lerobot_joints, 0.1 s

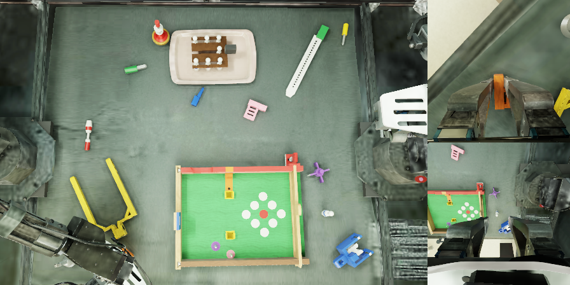R joints -1 -32 9 1 112 89, -2 -298 338, 0 1 -100, 1 -100 -1, 30. L joints -36 17 24 -18 52 109, -253 201 15, -18 18 -97, 69 72 1, 12. Camera -116 -4 858, 18 -2 -98, 0 -100 2
{"right_j1.pos": -0.7, "right_j2.pos": -32.0, "right_j3.pos": 9.0, "right_j4.pos": 0.7, "right_j5.pos": 112.2, "right_j6.pos": 89.3, "right_grip.pos": 59, "left_j1.pos": -35.6, "left_j2.pos": 17.0, "left_j3.pos": 24.0, "left_j4.pos": -18.3, "left_j5.pos": 52.1, "left_j6.pos": 109.4, "left_grip.pos": 23}

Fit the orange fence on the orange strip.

{"right_j1.pos": -0.7, "right_j2.pos": -32.0, "right_j3.pos": 9.0, "right_j4.pos": 0.7, "right_j5.pos": 112.2, "right_j6.pos": 89.3, "right_grip.pos": 58, "left_j1.pos": -35.3, "left_j2.pos": 15.6, "left_j3.pos": 23.0, "left_j4.pos": -17.9, "left_j5.pos": 53.9, "left_j6.pos": 108.7, "left_grip.pos": 0}
